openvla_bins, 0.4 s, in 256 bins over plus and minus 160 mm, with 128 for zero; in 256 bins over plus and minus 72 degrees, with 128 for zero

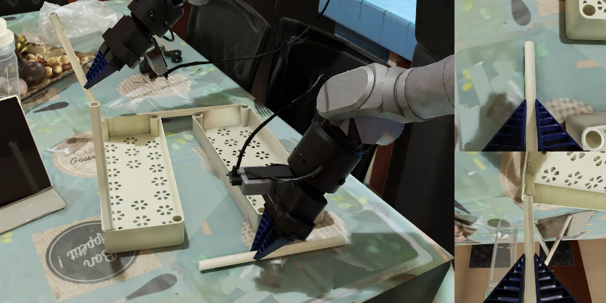R -274 -134 1131, -65 74 15, 40 51 -76, 14. L 47 160 918, -55 77 33, -27 -54 80, 14. Camera 655, 3 -83 -55

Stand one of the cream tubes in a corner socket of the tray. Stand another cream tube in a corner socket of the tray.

143 129 136 121 118 142 0 127 127 128 128 128 128 0
